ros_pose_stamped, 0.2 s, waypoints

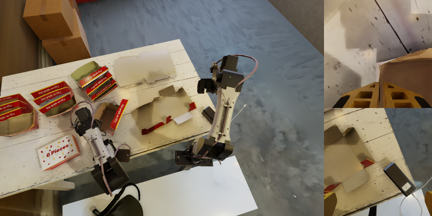R 270 -277 305, 45 -1 -90, -1 -100 0, 94. L 130 337 67, 29 29 -91, 94 -26 21, 2. Camera -195 -41 989, 46 0 -89, 3 -100 2
right_pose: {position: {x: 0.2697, y: -0.2773, z: 0.3045}, orientation: {x: 0.973, y: -0.005, z: 0.229, w: 0.002}}
right_gripper: {position: 0.0940}
left_pose: {position: {x: 0.1302, y: 0.3365, z: 0.0671}, orientation: {x: -0.766, y: -0.608, z: -0.206, w: 0.024}}
left_gripper: {position: 0.0018}

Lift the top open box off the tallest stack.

right_pose: {position: {x: 0.2698, y: -0.2772, z: 0.3048}, orientation: {x: 0.973, y: -0.006, z: 0.230, w: 0.002}}
left_gripper: {position: 0.0022}
